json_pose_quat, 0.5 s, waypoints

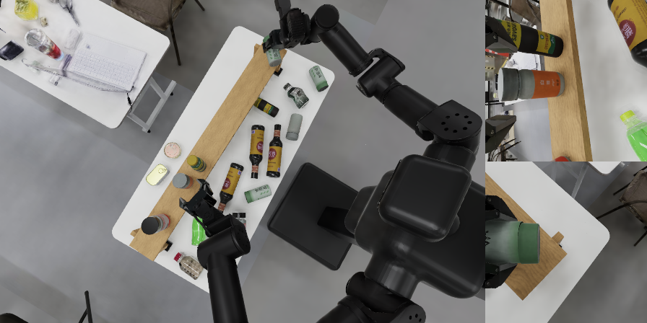R 603 -412 201, 34 -5 -94, -69 -69 -21, 49. L 566 252 251, 69 -12 -71, 18 98 1, 81. Camera 397 176 1124, 7 -12 -99, -86 -51 0
{"right": {"position": [0.603, -0.412, 0.201], "rotation": [0.046, -0.904, 0.389, -0.170], "gripper": 0.049}, "left": {"position": [0.566, 0.252, 0.251], "rotation": [0.378, 0.086, 0.921, -0.032], "gripper": 0.081}}

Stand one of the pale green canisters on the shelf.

{"right": {"position": [0.604, -0.416, 0.210], "rotation": [0.041, -0.904, 0.388, -0.175], "gripper": 0.031}}
